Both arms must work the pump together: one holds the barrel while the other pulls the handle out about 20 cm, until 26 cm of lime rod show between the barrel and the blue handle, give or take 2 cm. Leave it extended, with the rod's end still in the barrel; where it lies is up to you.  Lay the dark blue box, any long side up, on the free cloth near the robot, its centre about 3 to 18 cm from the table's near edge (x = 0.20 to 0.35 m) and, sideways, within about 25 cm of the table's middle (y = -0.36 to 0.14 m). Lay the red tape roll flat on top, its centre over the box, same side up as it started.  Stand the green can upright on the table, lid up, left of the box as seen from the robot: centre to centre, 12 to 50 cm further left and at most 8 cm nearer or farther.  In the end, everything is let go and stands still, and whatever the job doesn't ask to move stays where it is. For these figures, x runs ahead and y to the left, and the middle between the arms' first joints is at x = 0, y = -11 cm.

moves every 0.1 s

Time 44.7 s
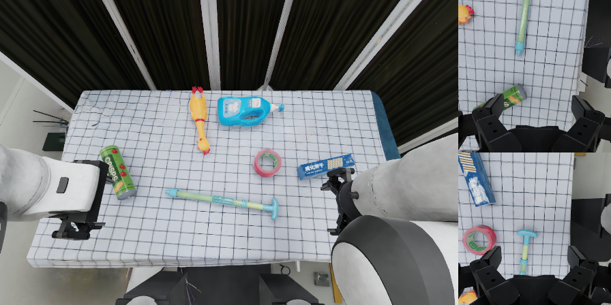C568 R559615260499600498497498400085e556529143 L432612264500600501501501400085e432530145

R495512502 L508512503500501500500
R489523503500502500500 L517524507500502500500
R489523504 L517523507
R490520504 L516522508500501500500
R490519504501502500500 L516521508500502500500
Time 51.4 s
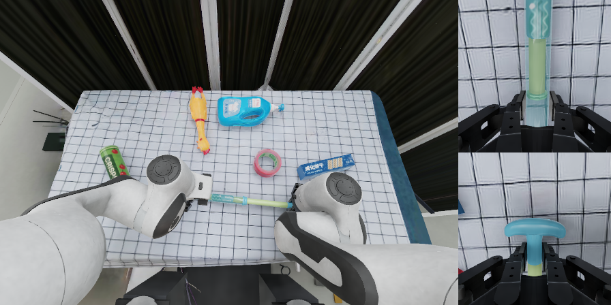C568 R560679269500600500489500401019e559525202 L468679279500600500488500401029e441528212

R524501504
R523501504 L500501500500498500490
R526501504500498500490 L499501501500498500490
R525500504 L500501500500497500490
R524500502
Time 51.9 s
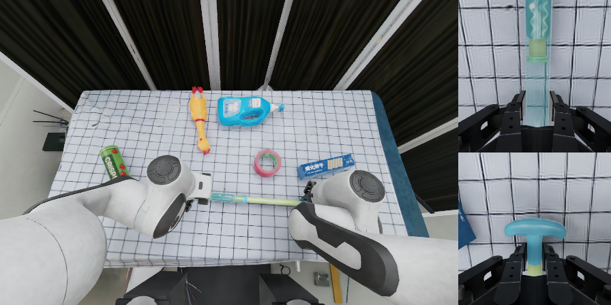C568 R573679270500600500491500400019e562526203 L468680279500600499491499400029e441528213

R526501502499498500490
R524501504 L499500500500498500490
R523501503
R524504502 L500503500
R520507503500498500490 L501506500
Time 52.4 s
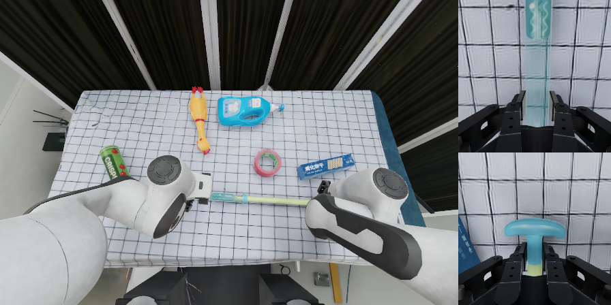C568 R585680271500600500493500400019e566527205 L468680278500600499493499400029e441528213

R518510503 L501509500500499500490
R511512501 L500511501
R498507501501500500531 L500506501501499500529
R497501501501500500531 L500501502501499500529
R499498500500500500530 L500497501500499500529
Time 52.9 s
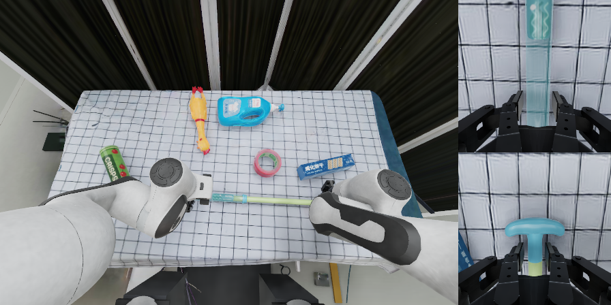C568 R589683272500600500494500400033e568528209 L468683279500600500494500400042e442530216

R499498500500499500522 L499497500500499500521
R499493500500499500513 L499488500500500500512
R499486500 L500478500
R499477501 L492462501500496500500
R500473502499498500500 L484455503500492500500
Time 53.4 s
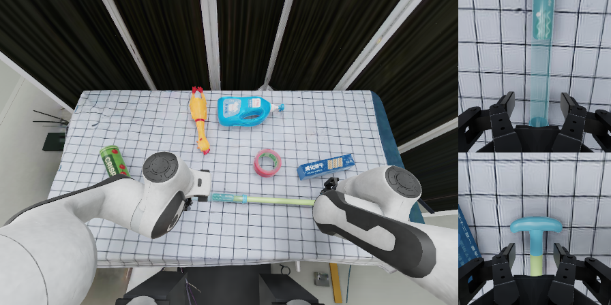C568 R589676272500600500495500400050e566526203 L467673280500600501497501400058e440526207

R501472508499496500500 L468460508499489500527
R503473514499494500500 L459468512499486500527
R503479518500493501535 L460478513499487500522
R503485516500494501535 L469481511500490500513
R502490513500495501531 L479484507500492500500
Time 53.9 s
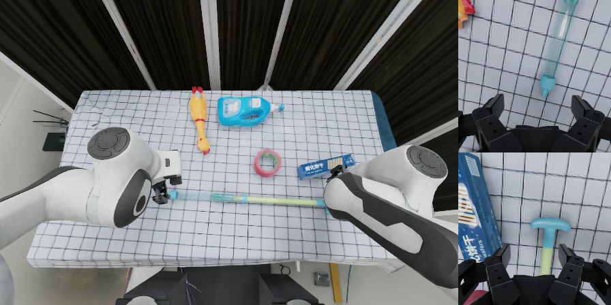C568 R591665279500600501504501400067e564524197 L449658286500600500518500402085e435523195

R502493510499496500522 L483488505500493500500
R501494510499497500514 L485491504499495500500
R501496509500497500505 L488492504499496500500
R501497507 L489492504500496500500
R500497505500498500500 L490493503500496500500
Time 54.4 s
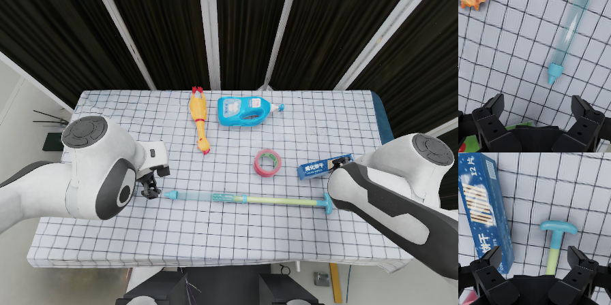C568 R592662283500600501509501400085e564524198 L442654288500600500526500403085e434522193

R500498504 L493495501500497501500
R500498505499498500500 L494496501500497501500
R500499504 L494495502
R500498505500498500500 L493495501500498500500
R500498504 L493495501499498500500
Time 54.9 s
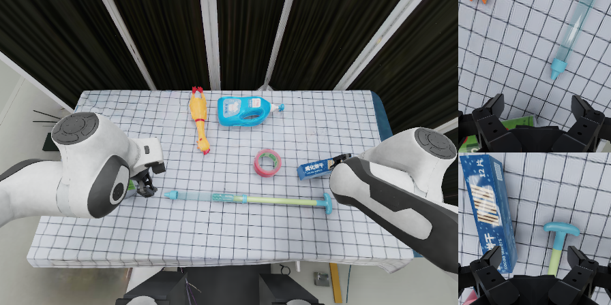C568 R593660286500600500511500401085e564524199 L440652289500600500530500405085e434522192

R499499502 L495497500
L498498500
hold
hold
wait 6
R504503514500498500500e504504513
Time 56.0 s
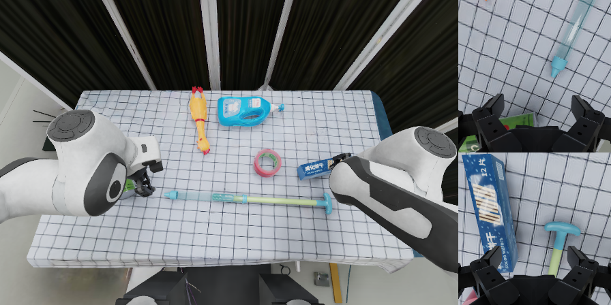C568 R593660286500600500512500401085e565525201 L439651289500600499531500405085e434522192

R512510542500494500500e513514538
R519518566499492500500e520526560
R517520557499494500500e518526553
R509509525499497500500e508513523
R501497500
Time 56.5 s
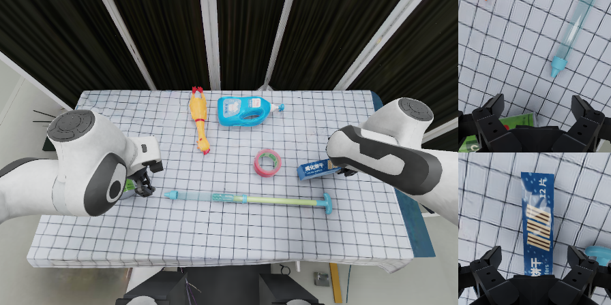C568 R599667307499600500521500402085e571534219 L439651289500600499531500405085e434522192

R500494495
hold
R501502500
hold
hold
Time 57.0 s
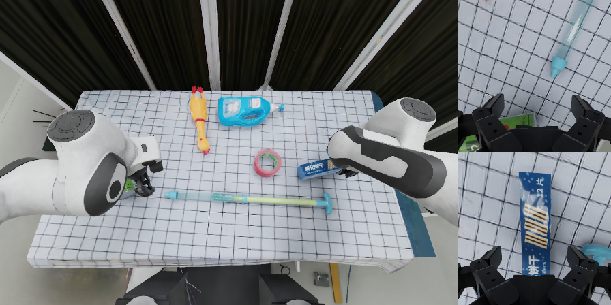C568 R599666307500600500522500402085e571533217 L439651289500600499531500405085e434522192

hold
hold
R499511498500500500490
R498522498500500500490
R499528499500500500494
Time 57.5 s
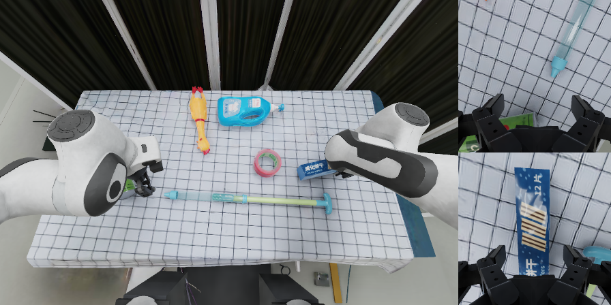C568 R598672306499600499522499402074e571534219 L439651289500600499531500405085e434522192

R500524502
R501517502
R500517502
R500512501501500499460
R501505502501500499460
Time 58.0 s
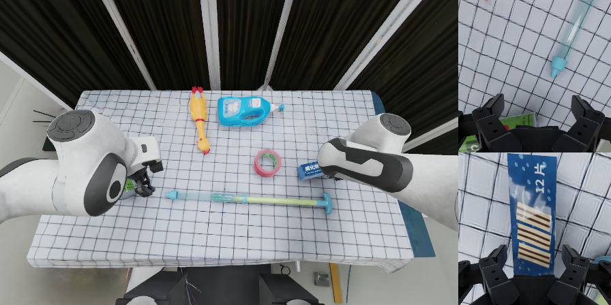C568 R598680306500600500522500402066e573538225 L439651289500600499531500405085e434522192

R500499501500500500460
R500499500500500500460
R500501500500500500460
R500502500500500500460
R500491500500500500460
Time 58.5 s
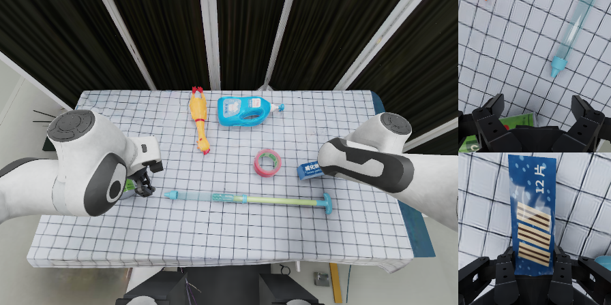C568 R598680306500600500522500402039e572537223 L439651289500600499531500405085e434522192

R500480500500500500461
R491463495500500500461
R481454489
R470461484
R467470482
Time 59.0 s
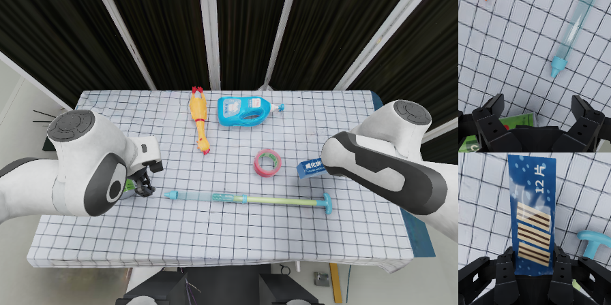C568 R590662302500600500522500402039e567530212 L439651289500600499531500405085e434522192

R481488489
R494496496
R503501501
R502501501
hold
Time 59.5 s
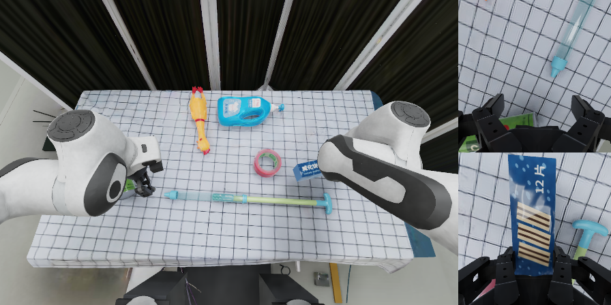C568 R587660300500600500522500402039e565528208 L439651289500600499531500405085e434522192

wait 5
R495500500e499500500
R481500501e496499499
R462500502500502501490e492498497
R443500500500503502490e488497495
R430500496501504502490e485496493
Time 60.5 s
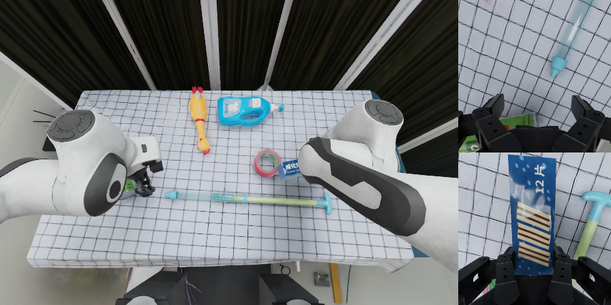C568 R569660301498600500519500402039e561527207 L439651289500600499531500405085e434522192

R420500490501504501490e483496491
R413501482500505501490e481496489
R410501474500505501490e481496487
R411501466500505500490e482496485
R414502457500506500490e483496483
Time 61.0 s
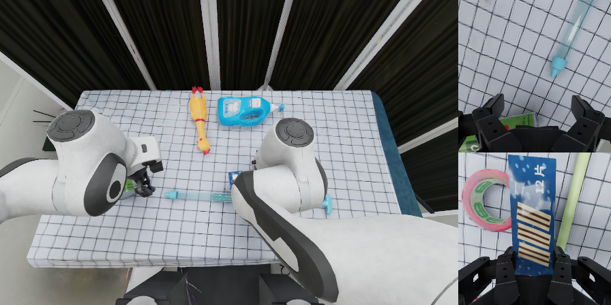C568 R523661288496600500511500401039e552525201 L439651289500600499531500405085e434522192

R420503450499506500490e484496482
R429504447500506499490e486497481
R438504444500506498490e488497480
R448504444501505498490e489498479
R460504448501505499490e491498480
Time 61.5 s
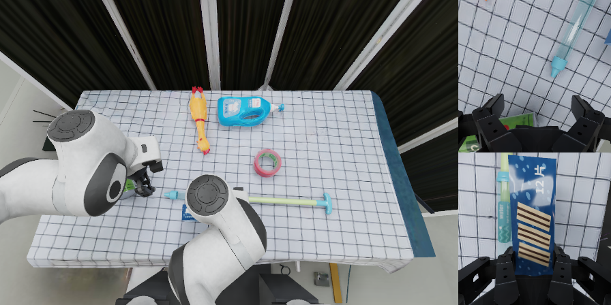C568 R489663259498600499502499400039e545524191 L439651289500600499531500405085e434522192

R470504454501504499490e493498482
R478504462501503499490e495499486
R485503472501503499490e497499490
R492502485e499500495
R498501496e500500499
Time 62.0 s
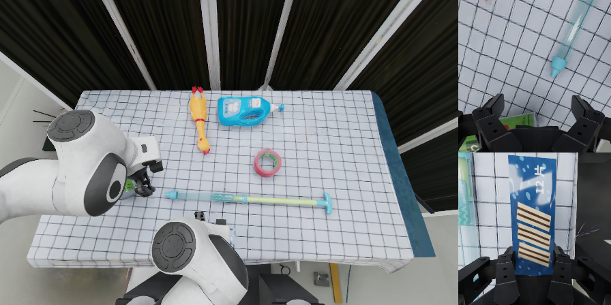C568 R480664244500600500498500400039e543523185 L439651289500600499531500405085e434522192

R499500501
hold
hold
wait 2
R500514500
R500528500
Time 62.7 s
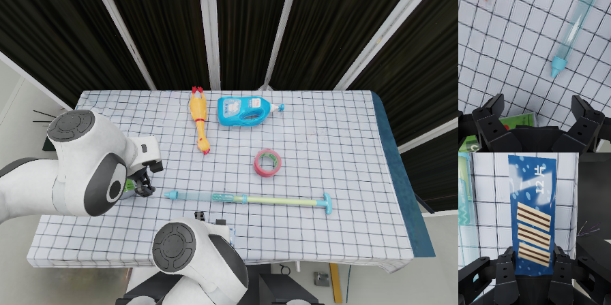C568 R480667244500600500497500400039e542524188 L439651289500600499531500405085e434522192

R500536501
R500532503
R500519503
R499512501
R499504500500500500536
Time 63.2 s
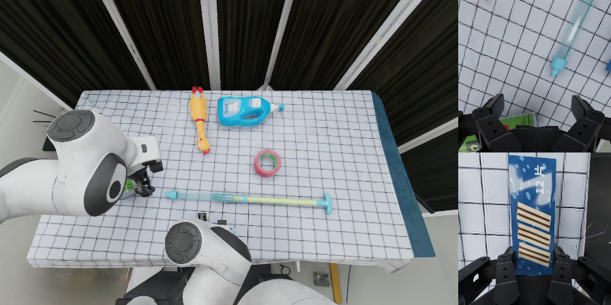C568 R480679244500600500497500400039e540528204 L439651289500600499531500405085e434522192

R499500500500500500536
R500498500500500500536
R500498500500500500528
R501489500500500499519
R501481499500500499511
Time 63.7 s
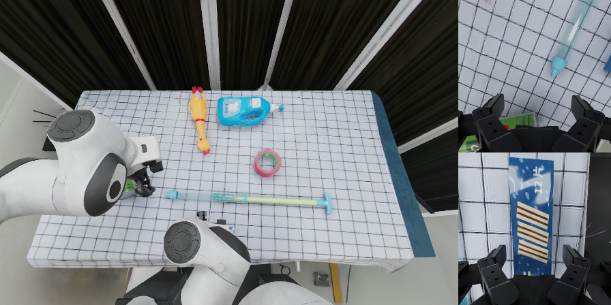C568 R480677245500600500497500400074e540527201 L439651289500600499531500405085e434522192

R505466503500502500500
R508459504500505500500
R517463512500507500500
R520471517499507499500
R515489512499504500500
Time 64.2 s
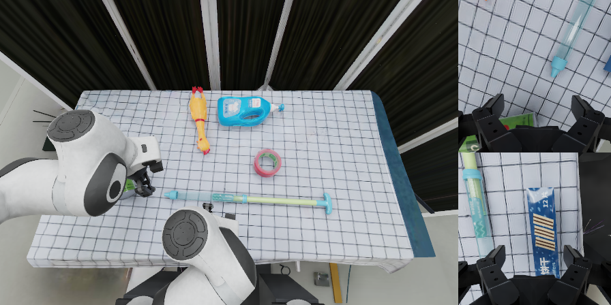C568 R486660250500600500487500401075e544523181 L439651289500600499531500405085e434522192

R506498505
R498502496
R499501498
hold
hold
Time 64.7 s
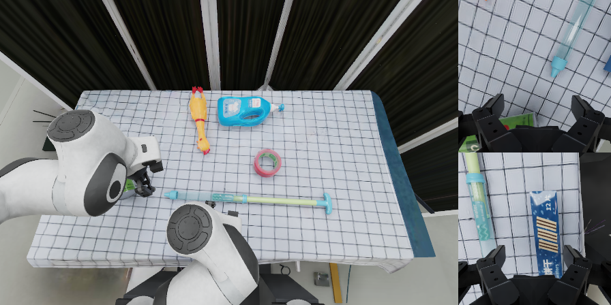C568 R487660251500600500487500401075e545523183 L439651289500600499531500405085e434522192

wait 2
R502500512499504501500e501500509
R513499544499515503500e503502530
R538503586498528504500e507507557
R572513613498535502500e513513574
R599523609499536498500e516519573
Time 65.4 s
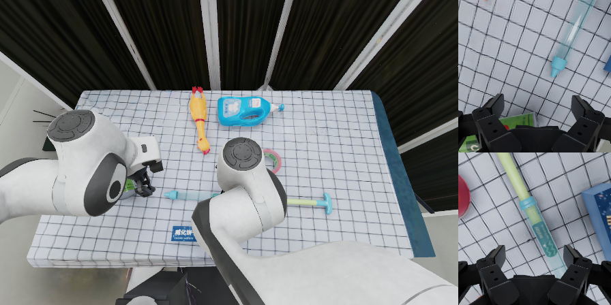C568 R509663286495600499446497416075e548526201 L439651289500600499531500405085e434522192

R601524584500531495500e518520556
R571517547500520495500e511514533
R524507516500507497500e502506512
R498499500
R496497497
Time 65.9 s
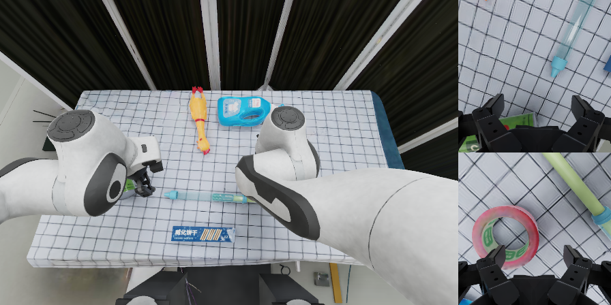C568 R531669303500600500428500431075e553531216 L439651289500600499531500405085e434522192

R504499499
R504500500
hold
hold
hold
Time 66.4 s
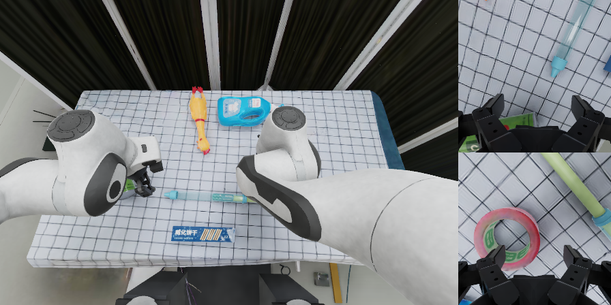C568 R532668303500600500427500431075e553531216 L439651289500600499531500405085e434522192

hold
hold
R500510499500500500475
R500521499500500500475
R500526500500500501479
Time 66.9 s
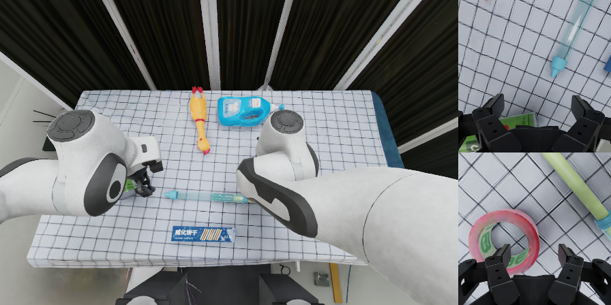C568 R532673302500600500427500431057e553532218 L439651289500600499531500405085e434522192

R500523501501500501488
R499516502
R499516501
R499512500500500500460
R500505501500500500460
